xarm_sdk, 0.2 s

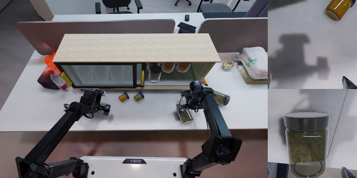R 329 -339 124, 7 -7 -99, 21 -97 9, 88. L 332 204 155, 45 -14 -88, -28 -96 1, 88. Camera 6 -15 891, 52 2 -85, 2 -100 -1
right.set_servo_cartesian([328.6, -339.2, 123.6, 174.9, -3.0, 12.5])
right.set_gripper_position(845)
left.set_servo_cartesian([331.6, 204.1, 154.6, 179.3, -28.4, -15.9])
left.set_gripper_position(842)

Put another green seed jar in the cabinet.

right.set_servo_cartesian([326.6, -339.0, 122.6, 175.0, -2.1, 12.5])
right.set_gripper_position(850)
left.set_servo_cartesian([331.6, 204.1, 154.7, 179.3, -28.4, -15.9])
left.set_gripper_position(850)
